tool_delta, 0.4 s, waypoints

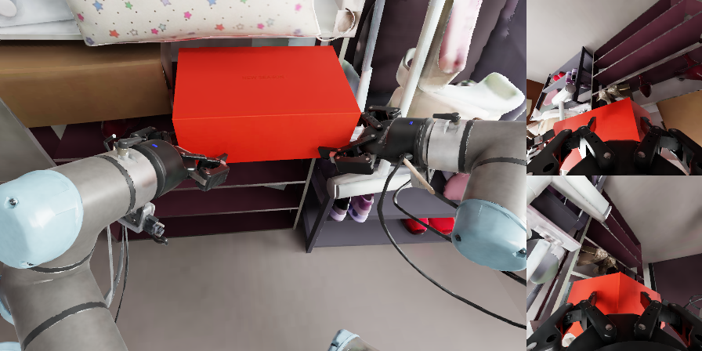R 147 399 400, -71 47 53, -55 9 -83, 88. L -88 400 361, 34 52 78, -88 -11 46, 88. Camera 1121, 4 80 60, 100 -5 0

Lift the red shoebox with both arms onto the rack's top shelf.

R492478519500499498499 L487514523501499501499
